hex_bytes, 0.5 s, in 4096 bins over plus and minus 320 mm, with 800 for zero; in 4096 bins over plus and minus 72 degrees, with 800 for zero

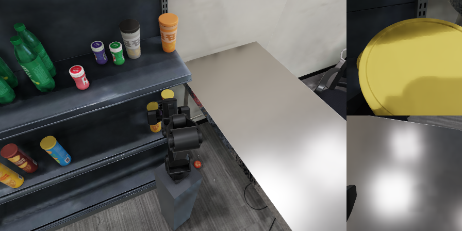R 607 592 132, 59 67 45, 60 0 -80, 86. L -25 831 614, -13 55 82, 99 -1 16, 63. Camera 1139, 0 82 57, 100 0 0

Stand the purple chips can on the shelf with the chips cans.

80080080080080080000066C50693E9EB8106BD544
